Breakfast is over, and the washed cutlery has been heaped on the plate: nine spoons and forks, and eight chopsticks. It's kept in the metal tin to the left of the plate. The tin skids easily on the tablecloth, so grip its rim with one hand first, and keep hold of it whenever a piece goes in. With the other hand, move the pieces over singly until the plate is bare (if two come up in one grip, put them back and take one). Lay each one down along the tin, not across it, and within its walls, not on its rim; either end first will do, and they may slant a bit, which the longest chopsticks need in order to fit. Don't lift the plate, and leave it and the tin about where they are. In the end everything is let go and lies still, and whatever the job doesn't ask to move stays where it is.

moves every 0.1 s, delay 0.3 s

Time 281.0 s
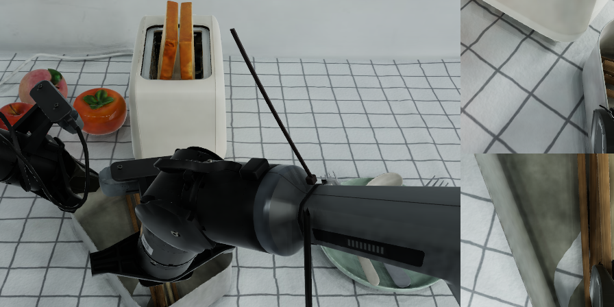C543 R476620327479592534594510531004 L455617358552575541562500422002

R502506499
R502507499
R502507499500500499514
R502506499500500499509
R502506499500499498505
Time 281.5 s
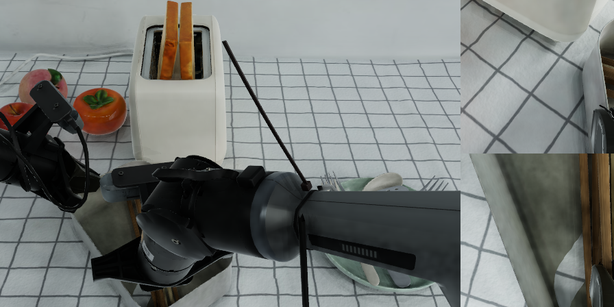C543 R476621327479591534594510531004 L455617358552575541562500422002

R502506499
R503506499
R503506499
R502506499
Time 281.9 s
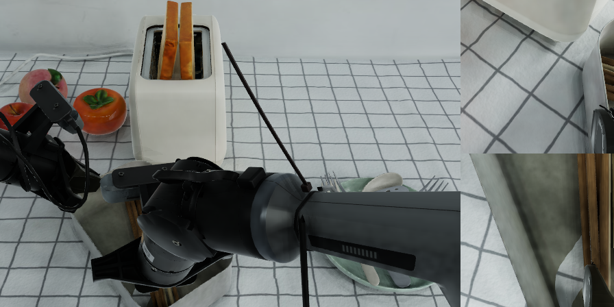C543 R476621327478591535594511531012 L455617358552575541562500422002

R502505499
R502506499
R503506499
R503505499
R502506499
R502505499
R502505499
R503506499
R502505499
R503506499
R502506499
R502506499
R503506499
R502505499
R502505499
R503506499
R503506499
R502506499
R502505499
R502505499
R503505499
R503506499
R502506499
R502506499
R502506499
R503493499
R503482499
R505463499
R506448499
R526452501500491498512
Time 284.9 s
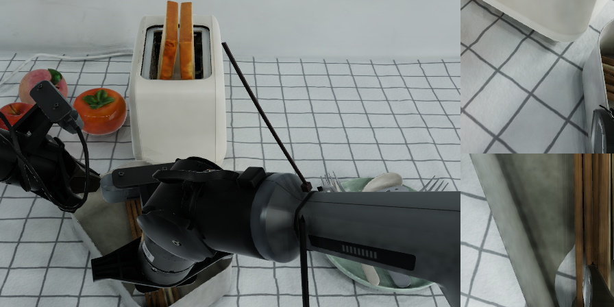C543 R476620327479592534594510532012 L455617358552575541562500422002

R546465504501483497512
R566484508501475495506
R576497512501472494500
R577502513502471495500
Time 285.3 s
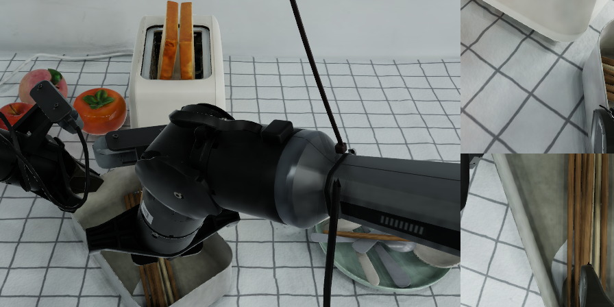C543 R481604327477591533591509540023 L455617358552575541562500422002

R576502512502472496500
R575502511503471496500
R574502510503469496500
R575503509502466496500
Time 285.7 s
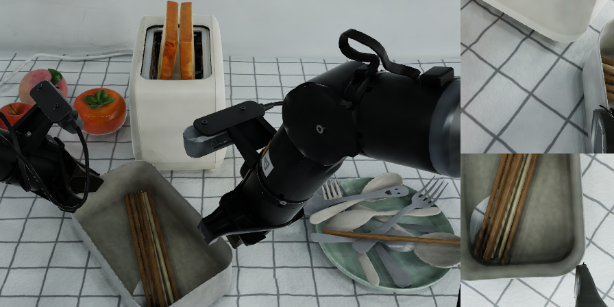C543 R507604331473593525576504565024 L455617358552575541562500422002

R576505506500464495500
R572505504500465495500
R568505503499467495500
R552505502499474497500
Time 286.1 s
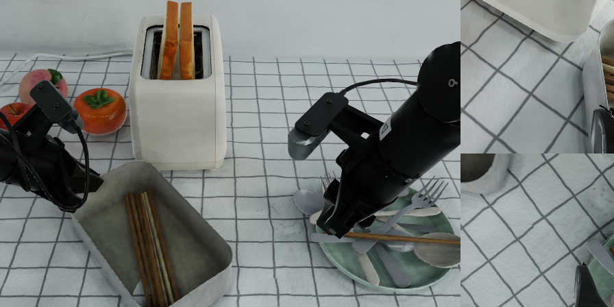C543 R532604337469593519550499587024 L455617358552575541562500422002

R540505501498480498500
R521504498498488500500
R508503497497493500500
R501502496497497501500
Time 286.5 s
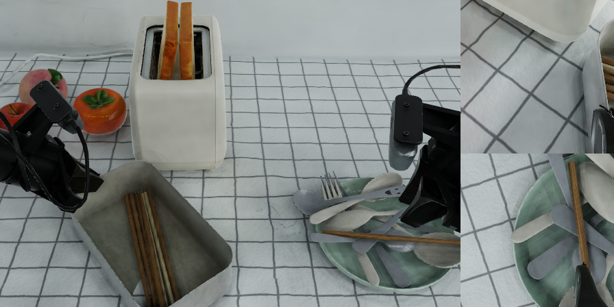C543 R552605340469594511521495598024 L455617358552575541562500422002

R499502496497499501500
R499502496497499501500
R499502496497499501500
R499502496
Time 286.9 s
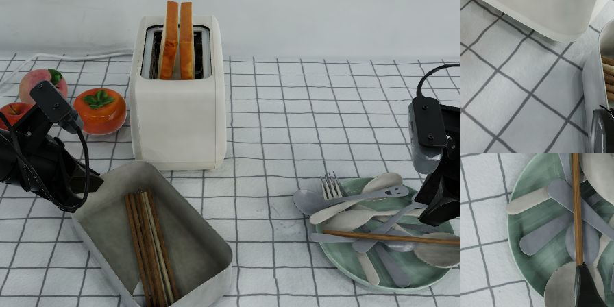C543 R554605340468594510516495599024 L455617358552575541562500422002

R499503496
R499503496
R499502497
R500501498
R500501498
R500502498
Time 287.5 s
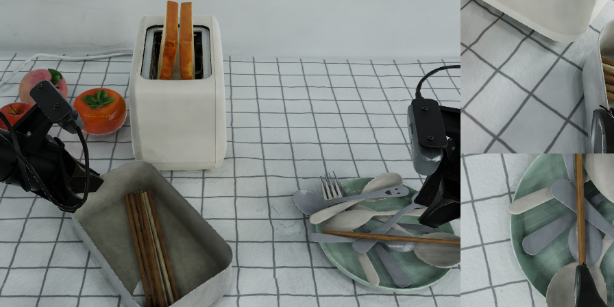C543 R554605339468594509515496599024 L455617358552575541562500422002

R500502497
R500502497
R500502498
R500502498
R500502497
R500502497
R500502498
R500502498
R500501498
R500502497
R500502497
R500502498
R499512498
R499520499
R499523499499500502500
R498523500
R498520500
R498517500
R498514499
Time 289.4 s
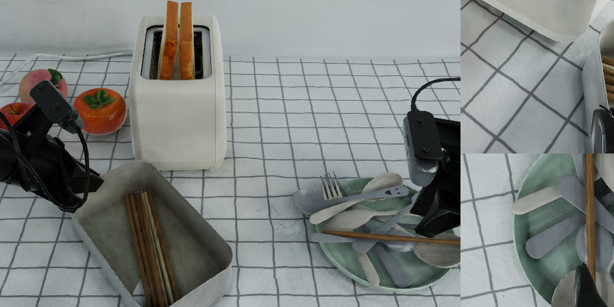C543 R553610339467594507514498599024 L455617358552575541562500422002

R498512499
R497512499
R496512499
R496513498
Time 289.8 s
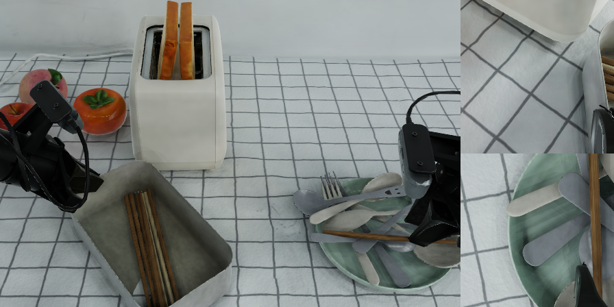C543 R553614339467594508515497599024 L455617358552575541562500422002

R496511498
R496508497
R497505497
R497504497
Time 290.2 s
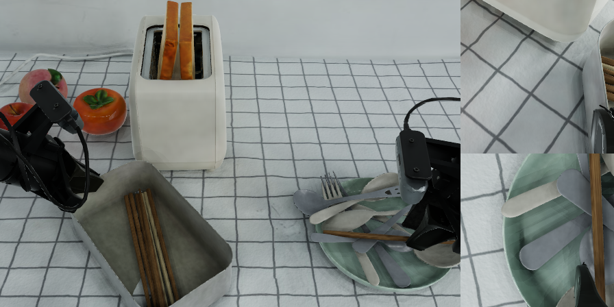C543 R553617340467594508516497599024 L455617358552575541562500422002

R498504498
R498504498
R498504497
R498504497
R498504498
R498504498
R498503498
R498503498
R498504498
R498503498
R498503498
R498503498
R498504498
R498503498
R498503498
R498503498
R498503498
R498503498
R498503498
R498502498
R499501499
hold
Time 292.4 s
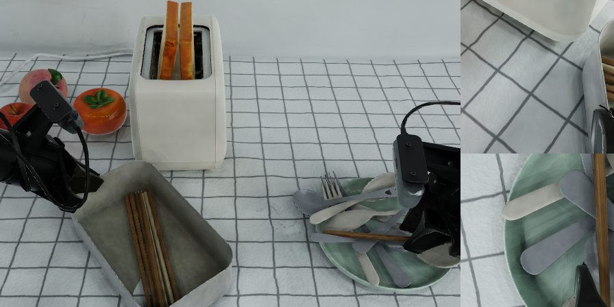C543 R553618339466594507516498599024 L455617358552575541562500422002

hold
hold
R500501500500499500476
R500500500500499500476
R500500500500500500490
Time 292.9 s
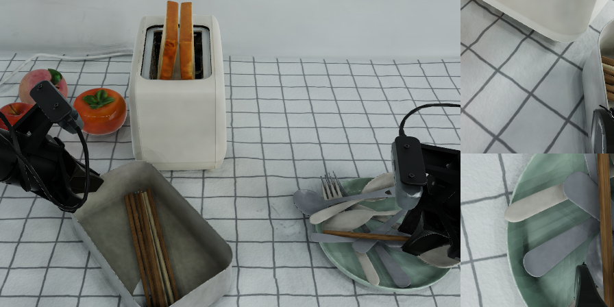C543 R552618339466594507515498599024 L455617358552575541562500422002

hold
hold
hold
R501490500
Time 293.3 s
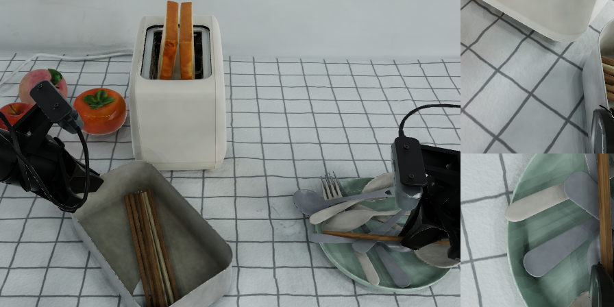C543 R552618339466594507515498599005 L455617358552575541562500422002

R501480500
R502464501
R504449501
R505456500501515501496
R506469499501530501496
R507480501501543502496
R508486503502547503496
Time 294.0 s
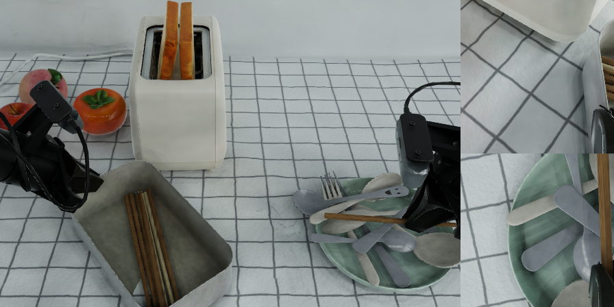C543 R552607340465593508518498598005 L455617358552575541562500422002

R508486505503549503496
R507485505503549503496
R507485505503549502496
R508485505504549502496
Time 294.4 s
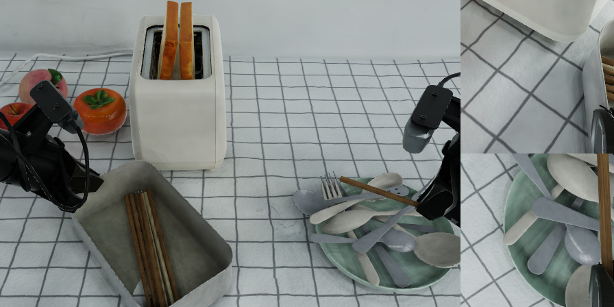C543 R553603339471593523562499578005 L455617358552575541562500422002

R507488504504533501496
R506491504503518501496
R504493503503506500496
R503494503502502500496
